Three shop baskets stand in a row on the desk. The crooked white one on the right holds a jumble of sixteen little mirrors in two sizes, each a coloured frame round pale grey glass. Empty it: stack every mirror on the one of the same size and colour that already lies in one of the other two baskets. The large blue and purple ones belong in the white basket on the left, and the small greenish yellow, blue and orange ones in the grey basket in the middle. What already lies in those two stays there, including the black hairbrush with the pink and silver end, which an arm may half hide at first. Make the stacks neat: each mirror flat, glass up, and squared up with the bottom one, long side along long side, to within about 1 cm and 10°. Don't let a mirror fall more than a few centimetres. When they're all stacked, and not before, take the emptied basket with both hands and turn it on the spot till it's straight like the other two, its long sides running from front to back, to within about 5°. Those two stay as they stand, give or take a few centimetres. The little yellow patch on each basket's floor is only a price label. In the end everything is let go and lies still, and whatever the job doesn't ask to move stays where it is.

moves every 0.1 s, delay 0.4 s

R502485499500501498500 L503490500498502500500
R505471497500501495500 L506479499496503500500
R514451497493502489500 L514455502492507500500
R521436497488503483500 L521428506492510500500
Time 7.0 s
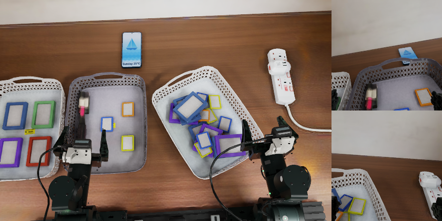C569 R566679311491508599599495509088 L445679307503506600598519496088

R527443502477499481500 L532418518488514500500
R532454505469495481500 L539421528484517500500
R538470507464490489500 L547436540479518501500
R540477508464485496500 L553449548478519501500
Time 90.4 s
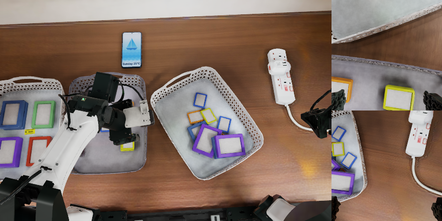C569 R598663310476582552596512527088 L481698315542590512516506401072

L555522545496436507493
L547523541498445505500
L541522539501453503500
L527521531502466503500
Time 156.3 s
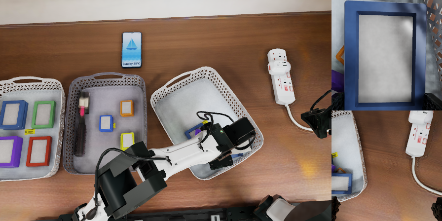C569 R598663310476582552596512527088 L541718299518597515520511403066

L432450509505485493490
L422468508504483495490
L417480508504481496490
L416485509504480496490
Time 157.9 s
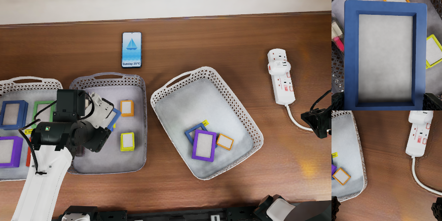C569 R598663310476582552596512527088 L445690309504593536586515451066

L424483522512488496490
L423484522512489496490
L424489522511490496490
L424493522511491497490
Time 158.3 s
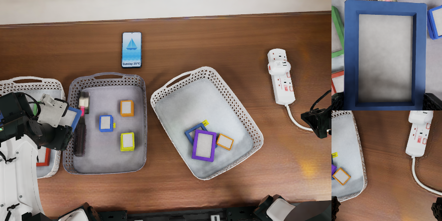C569 R598663310476582552596512527088 L417695309501594535596508473066

L431499522511493498490
L438502521510494499490
L457510520508496499490
L471515520507498498490
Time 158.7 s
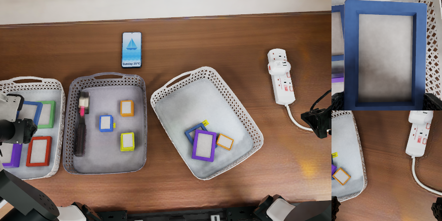C569 R598663310476582552596512527088 L390696313500592539600504492066

L487513517505500498490
L493508516504500498490
L495496513505500500490
L495489513506500501490
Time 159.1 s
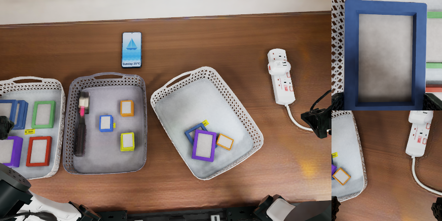C569 R598663310476582552596512527088 L371703317499591542600500501066

L495485513506500502490
L495485513506500502490
L495485512506500502490
L495485512506500502490
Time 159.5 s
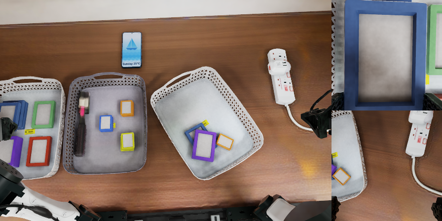C569 R598663310476582552596512527088 L370711318503591541600497501066

L497488509505500501490
L499491506503500501490
L500494503
L499495502
L499495501
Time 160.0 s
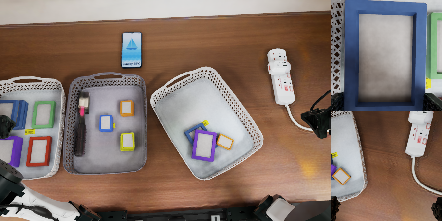C569 R598663310476582552596512527088 L368709320502590544600498501066

L499495501
L499496500
L499496500
L500497500
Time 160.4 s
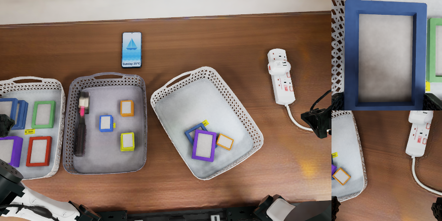C569 R598663310476582552596512527088 L368708321502589545600498501066

L500497500
L500497500
L500497500
L500497500
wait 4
L501508504499500498504
L503516508498500497500
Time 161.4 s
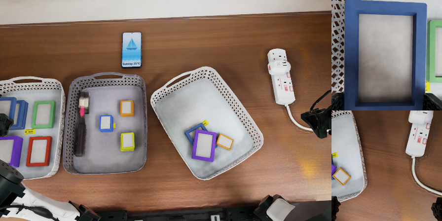C569 R598663310476582552596512527088 L368707321501589546600499501066

L503522510498501496500
L504530509497501495500
L504533504496500494500
L505531502496500494500
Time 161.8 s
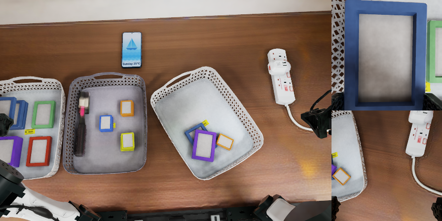C569 R598663310476582552596512527088 L368707321501589546600499501066

L504525501496500495500
L504522500496500495500
L504520500497500496500
L504518500497501496500
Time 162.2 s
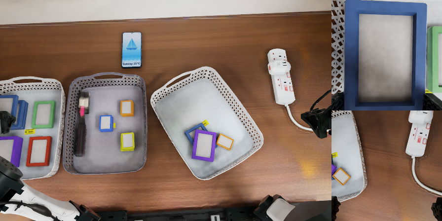C569 R598663310476582552596512527088 L368710324501589546600498501066

L504518499497501496500
L504518499497501496500
L504516499497500496500
L504509499
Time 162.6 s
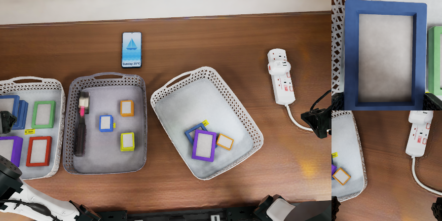C569 R598663310476582552596512527088 L368711324502589546600497501066

L502503500
hold
L500480500503500503518
L499460501506500507518
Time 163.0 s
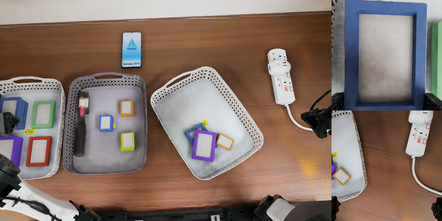C569 R598663310476582552596512527088 L368715324505590544600495501066

L512451499505500506511
L524445497504500505500
L549457494500501502500
L569474488495501499500
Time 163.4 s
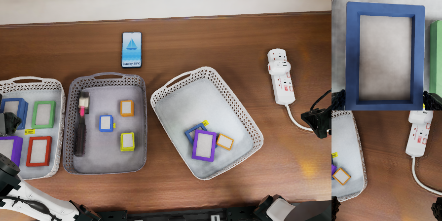C569 R598663310476582552596512527088 L369715324505590543600494501077

L582488482492500498500
L583492480492499500500
L582495478493498502500
L580497477492497502500
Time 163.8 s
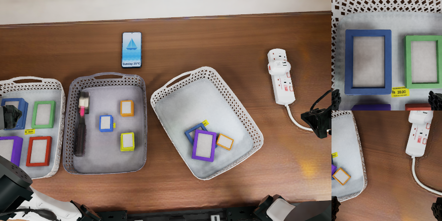C569 R598663310476582552596512527088 L379699325503588547600498498083

L579500476491496502500
L576502476491495502500
L575504475491495503500
L573504475491494503500
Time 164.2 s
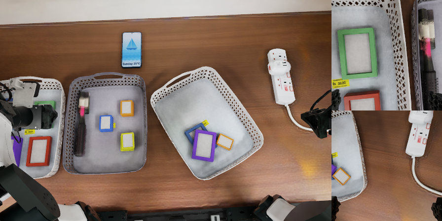C569 R598663310476582552596512527088 L409695322508591541599496491083

L571509476489493503500
L569513477488492504500
L568512479489491505500
L569509484491491505500
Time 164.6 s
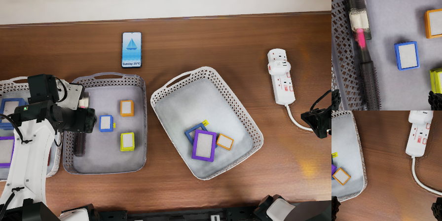C569 R598663310476582552596512527088 L440694318511594532598495483083

L570502490495492505500
L571500492496492504500
L571501492496492504500
L572503493497493503500
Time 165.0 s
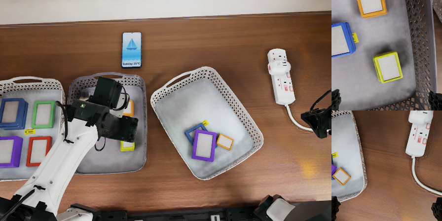C569 R598663310476582552596512527088 L469697309510598517598493479083

L572506494498494502500
L571509494499495502500
L563515495499495501500
L555520496500495499500
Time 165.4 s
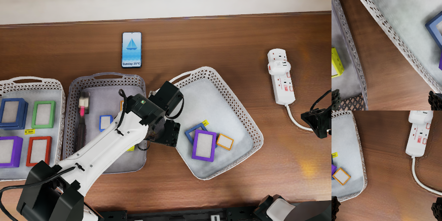C569 R598663310476582552596512527088 L497698305508599508597494478083

L535527499500495500500
L521532501500496501500
L507529502499497503500
L501525503499498504500
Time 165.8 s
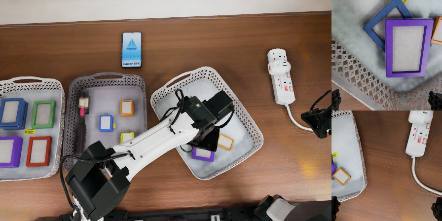C569 R598663310476582552596512527088 L523701301507600505597494478083

L499515503500498503500
L499507503
L500502503
L500501503
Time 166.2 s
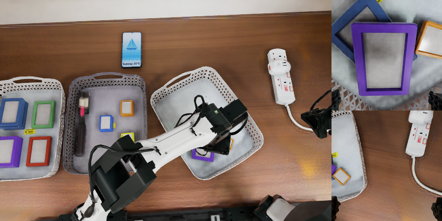C569 R598663310476582552596512527088 L531711301506600504598495481083

L500501504
L500501504
L499501503
L499501502
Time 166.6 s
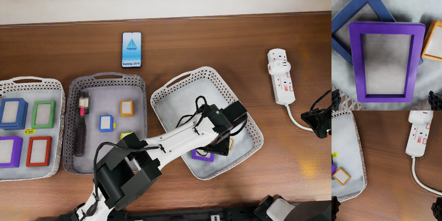C569 R598663310476582552596512527088 L530714301504600502598496482083

L498501502
L498501502
L498501501
L498501501
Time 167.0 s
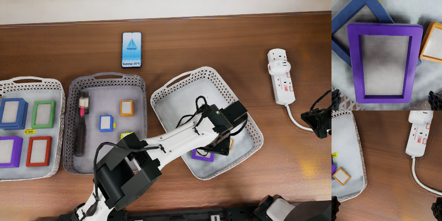C569 R598663310476582552596512527088 L531714301505600503598496482083

L498501501
hold
hold
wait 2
L500509499499500501500
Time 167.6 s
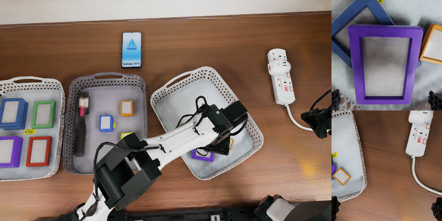C569 R598663310476582552596512527088 L531714301505600504598496482083

L501516499498500502500
L500521498498500503500
L499520498498500503500
L499514498
L498511497498500502500
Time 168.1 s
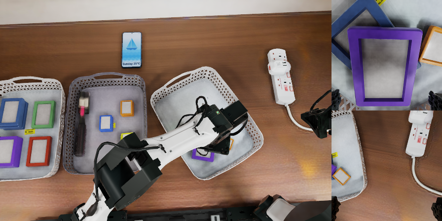C569 R598663310476582552596512527088 L531715302505600504598496482083

L497508497
L497506496
L498503497
L498501497
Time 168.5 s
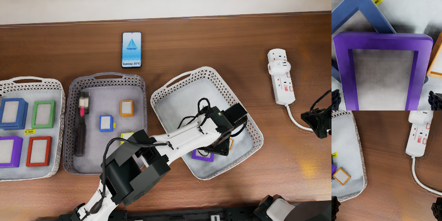C569 R598663310476582552596512527088 L532720302503600503598498482083

L498502497
L498501497
L498501497
L498501497
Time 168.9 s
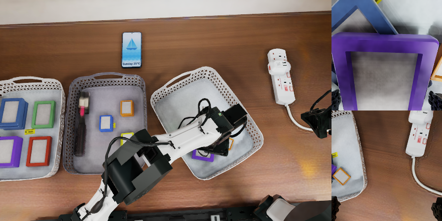C569 R598663310476582552596512527088 L531722302502600502598499482083

L498502497499500501476
L499501497499500501476
L498501498499500501488
L499501499499500501494
L499501499500500500494
L500501499500500500494
L500482500502501497460
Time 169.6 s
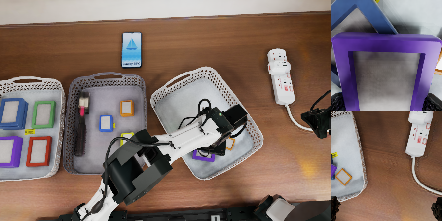C569 R598663310476582552596512527088 L531722302502600502598499482065

L501462501504501494490
L497436500504500493490
L496412502505500492490
L486402506507499490490
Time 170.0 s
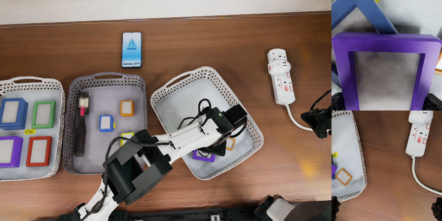C569 R598663310476582552596512527088 L531722302502600502598499482065

L478402510509498488490
L453422508508498491490
L436440511508498493490
L421462507507498496490
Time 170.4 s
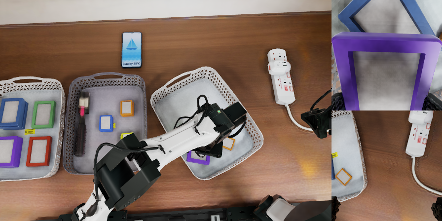C569 R598663310476582552596512527088 L526709298497600499598503482065

L413478503506499499490
L411487502506500501490
L410490502506501502490
L411493502507501502490
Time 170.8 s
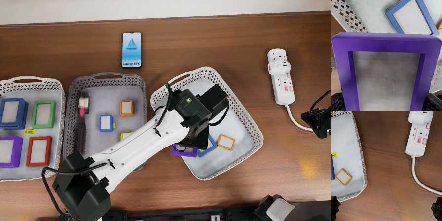C569 R598663310476582552596512527088 L510687299503600504599497487065

L411496501507502503490
L411498500506503504490
L411499500506504505490
L411501500505505506490
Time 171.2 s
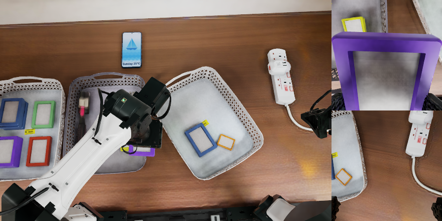C569 R598663310476582552596512527088 L480685298502600505600499495065

L411502500505507507490
L411505500503508506490
L411508499501508506490
L412511499500508505490
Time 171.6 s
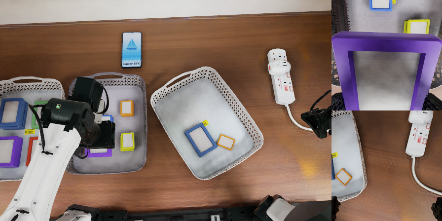C569 R598663310476582552596512527088 L449686298499600506600501504065

L411508500501508505490
L410504502503508506490
L409503505504508506490
L417506505504508506490
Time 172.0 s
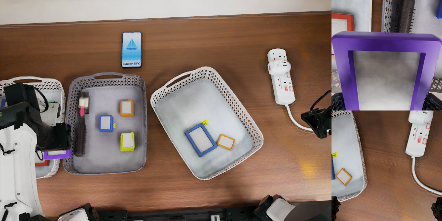C569 R598663310476582552596512527088 L420690297495600506600504509065

L424508504504507506490
L440510504504506505490
L451512505504505504490
L469512506503505502490
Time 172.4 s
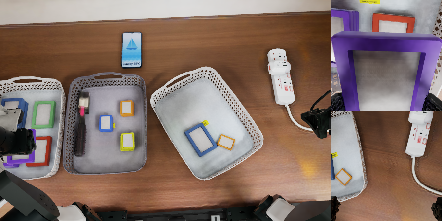C569 R598663310476582552596512527088 L391697296494600504599506509065

L480510506502504500490
L486501507503503501490
L486493508505501503490
L486488508506501504490
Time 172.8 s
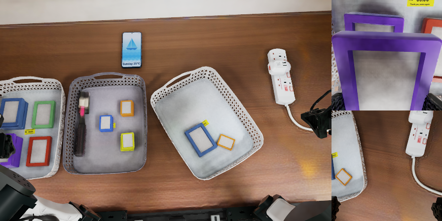C569 R598663310476582552596512527088 L374706295493600503600506506065

L486487508506500504490
L486487507506500504490
L487488507506500504490
L490490506505501503490
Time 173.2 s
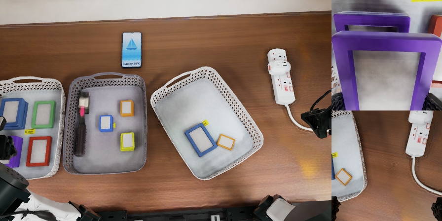C569 R598663310476582552596512527088 L373710295497600501600503504065

L495493504503501502490
L497494503
L498496501
L499496501
L499497500
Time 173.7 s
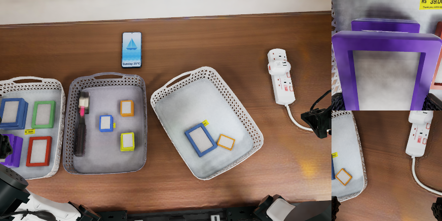C569 R598663310476582552596512527088 L370708296494600504600506504065

L499497500
L499497500
L500497500
L500497500
L500497500
L500498500
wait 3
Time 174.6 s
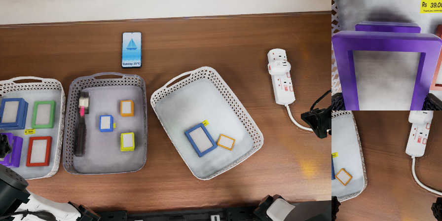C569 R598663310476582552596512527088 L370707297493600506600506503065

L500509501499500498505
L499517503498500497500
L499522503497500496500
L501528502496500494500
L503529501495500493500
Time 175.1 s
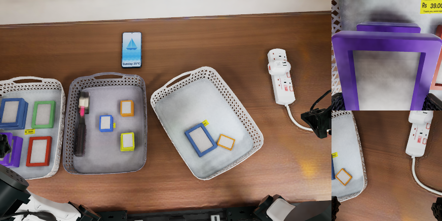C569 R598663310476582552596512527088 L370707297493600506600507503065

L503526501496500494500
L503520501497500496500
L503516500497500496500
L504515500497500496500
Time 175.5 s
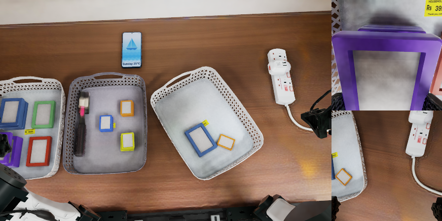C569 R598663310476582552596512527088 L369710298494600505600506503065

L504515499497500496500
L505515499497500496500
L505515499497500496500
L504512499498499497500
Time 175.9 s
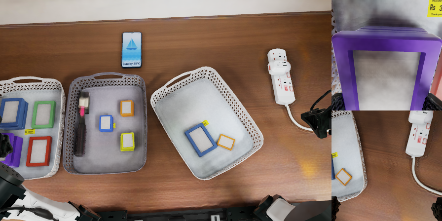C569 R598663310476582552596512527088 L368712298495600505600505503065

L502507499
L501485500502499503518
L500466501505500507518
L512457501504499506511
L524451502503499504500
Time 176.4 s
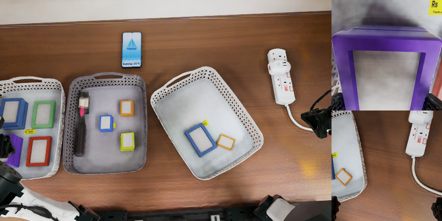C569 R598663310476582552596512527088 L369715298498600503600502503065

L547461505501498500500
L564472507500496498500
L580482505500494498500
L587489501501491497500
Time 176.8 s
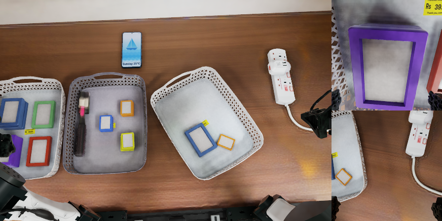C569 R598663310476582552596512527088 L371708298495600504600505504082

L588493499501489497500
L588495499501487497500
L588498499501485496500
L588500497500483496500
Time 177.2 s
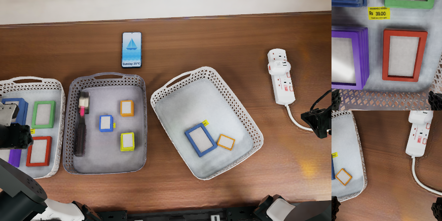C569 R598663310476582552596512527088 L391699301497600505600503504083

L587501496500482496500
L586501495500481496500
L584505494498480496500
L583509493495479497500
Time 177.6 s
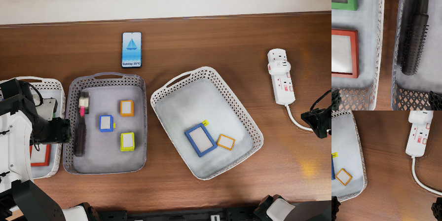C569 R598663310476582552596512527088 L421697304498600506600501508083

L581509494495479497500
L581507499497479498500
L582500505501479498500
L583499507502480498500
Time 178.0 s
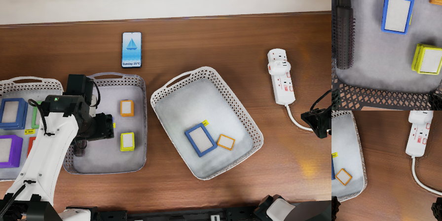C569 R598663310476582552596512527088 L451697305501600506599498516083

L581502506501481498500
L581504505500482498500
L579506506501484498500
L578508505501485497500
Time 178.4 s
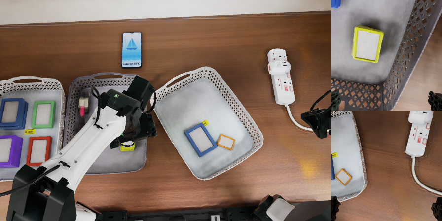C569 R598663310476582552596512527088 L480699305501600502596498527083

L567515503501488497500
L558520503501489497500
L537527502501492499500
L522531501500494500500
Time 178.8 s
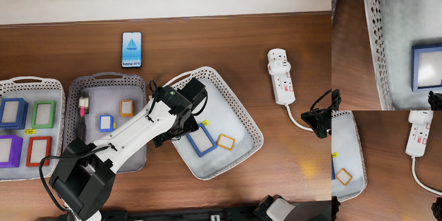C569 R598663310476582552596512527088 L509701308503600504592496539083

L508528499499496502500
L502525499498498504500
L499516497498499504500
L500509497
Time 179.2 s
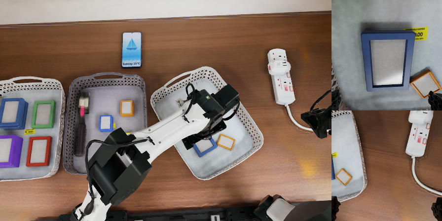C569 R598663310476582552596512527088 L528709309507600505588492546083

L501501499
L502499499
L501500499
L501500498
